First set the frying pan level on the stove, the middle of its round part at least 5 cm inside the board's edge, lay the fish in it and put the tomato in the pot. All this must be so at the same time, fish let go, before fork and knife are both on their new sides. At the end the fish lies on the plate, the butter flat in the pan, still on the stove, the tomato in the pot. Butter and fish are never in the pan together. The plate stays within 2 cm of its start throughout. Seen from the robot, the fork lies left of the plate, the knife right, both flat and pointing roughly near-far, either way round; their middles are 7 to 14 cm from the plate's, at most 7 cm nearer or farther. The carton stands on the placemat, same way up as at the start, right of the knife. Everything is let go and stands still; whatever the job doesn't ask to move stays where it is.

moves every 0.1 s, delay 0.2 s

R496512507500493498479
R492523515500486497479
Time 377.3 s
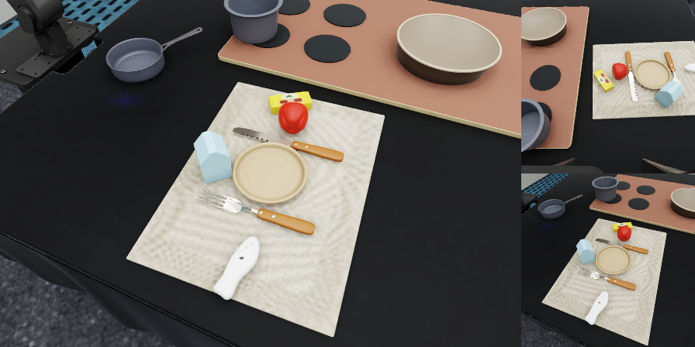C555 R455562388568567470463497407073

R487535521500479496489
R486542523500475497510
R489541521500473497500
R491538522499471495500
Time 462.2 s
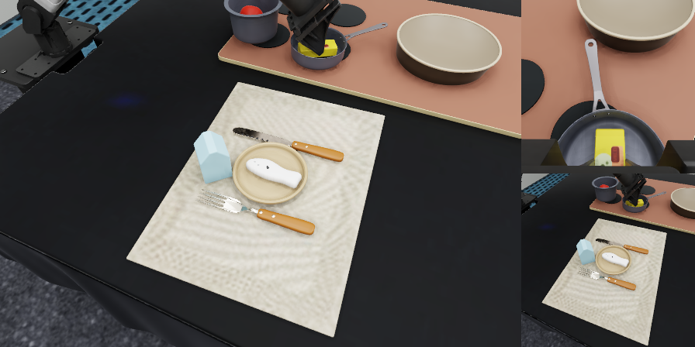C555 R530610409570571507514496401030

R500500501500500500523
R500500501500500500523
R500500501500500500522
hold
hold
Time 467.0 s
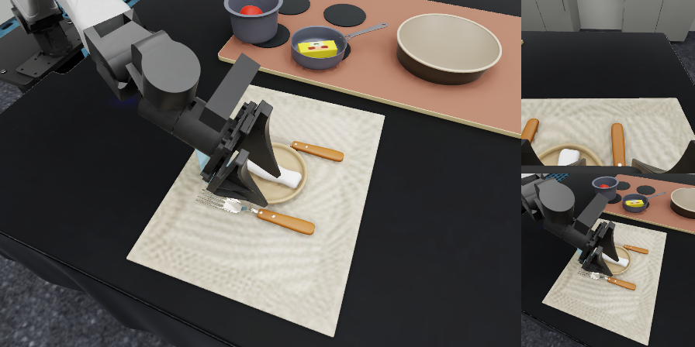C555 R500602312583546467465496407051

R498497492498498498500
R500495494498498498500
R502493496497497498500
R503493498498497498500
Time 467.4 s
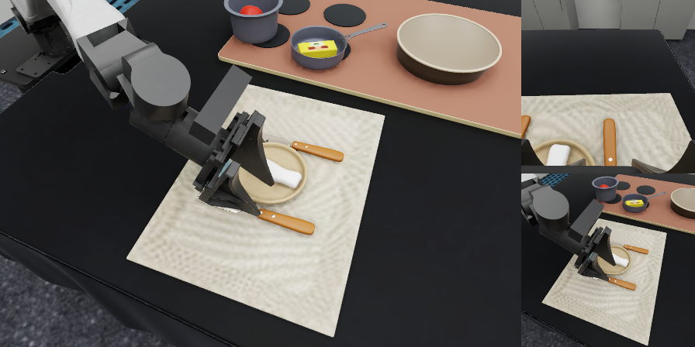C555 R498604310582546467464497407051

R503493498498497498500
R502494498498497499500
R502494498498497499500
R502494497498498499500
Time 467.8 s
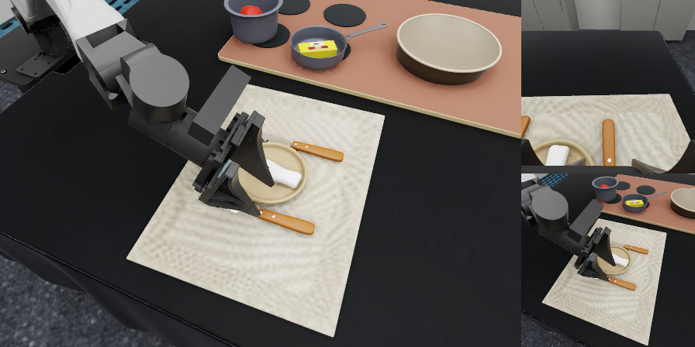C555 R498604309583545467464497407051

R502493497
R501492498
R501494499
R500497500
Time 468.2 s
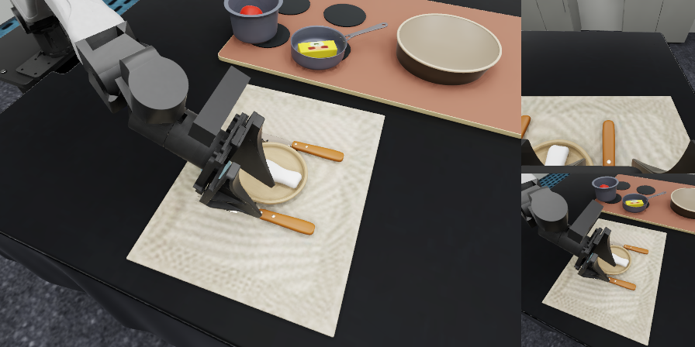C555 R498603309584544468466496406051

R500498500
hold
hold
hold
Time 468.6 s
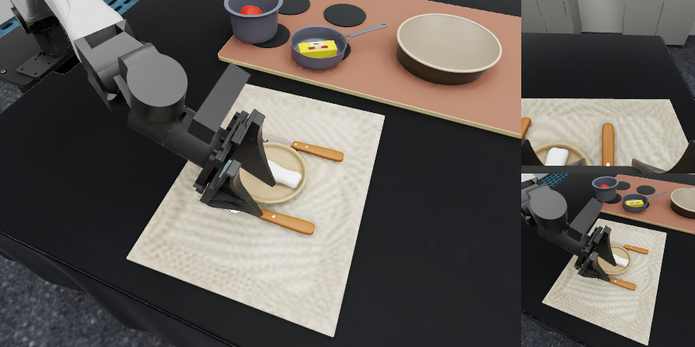C555 R499602309584544468466496406051

hold
R510503497500500500487
R521506494500499500487
R527514493500499500494
R524525499503499502507
R515531506505499505500
R513533511506499505500
